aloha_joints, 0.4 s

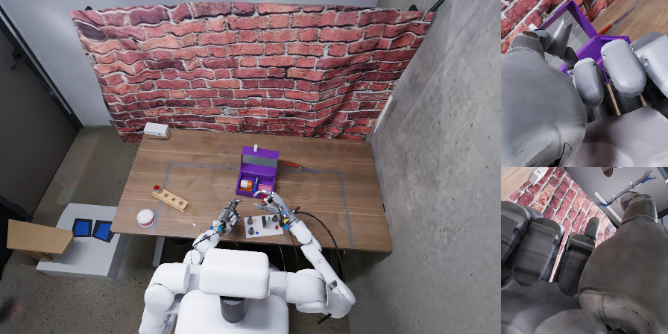R joints -60 -40 -28 -91 18 41 9, 451 -36 207, -5 99 -12, -100 -5 -2, 33, tips -62 -142 234, -57 -183 234, -28 -144 134, -8 -148 132, 10 -153 129. L joints 88 16 12 -135 -87 12 38, 450 59 182, 72 -54 44, 23 -41 -88, 17, tips -64 152 217, -65 180 218, -32 146 135, -10 144 129, 6 152 117. Camera -191 -40 1440, 56 3 -83, 8 -100 2
[1.531, 0.271, 0.205, -2.357, -1.523, 0.208, 0.661, 0.18, -0.064, 0.152, 0.217, -0.065, 0.180, 0.218, -0.032, 0.146, 0.135, -0.010, 0.144, 0.129, 0.006, 0.152, 0.117, -1.048, -0.691, -0.482, -1.595, 0.310, 0.714, 0.164, 0.35, -0.062, -0.142, 0.234, -0.057, -0.183, 0.234, -0.028, -0.144, 0.134, -0.008, -0.148, 0.132, 0.010, -0.153, 0.129]

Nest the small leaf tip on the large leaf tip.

[1.532, 0.201, 0.260, -2.367, -1.548, 0.176, 0.691, 0.00, -0.064, 0.152, 0.217, -0.065, 0.180, 0.218, -0.032, 0.146, 0.134, -0.010, 0.144, 0.129, 0.006, 0.152, 0.117, -1.051, -0.664, -0.495, -1.598, 0.310, 0.703, 0.149, 0.38, -0.062, -0.143, 0.234, -0.057, -0.183, 0.234, -0.028, -0.144, 0.134, -0.008, -0.148, 0.132, 0.010, -0.153, 0.129]
